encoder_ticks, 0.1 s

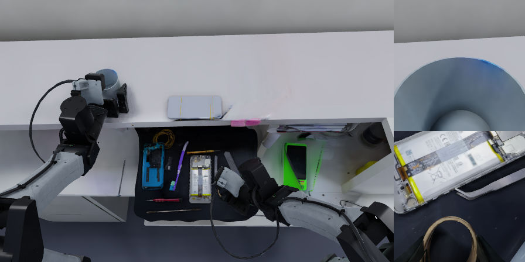R joints 37 90 32 2 -15 -22, 240 -77 171, 27 53 -80, 89 -46 0, 41. L joints -5 93 51 32 0 0, 492 271 376, 98 -8 -19, -8 -100 0, 98. Camera 13 -7 1014, 46 3 -89, 1 -100 -2
2469,3076,2411,2073,1878,1801,41,1995,3111,2623,2407,2048,2047,98

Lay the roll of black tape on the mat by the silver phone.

2467,3074,2401,2077,1861,1790,37,1995,3111,2623,2407,2048,2047,98
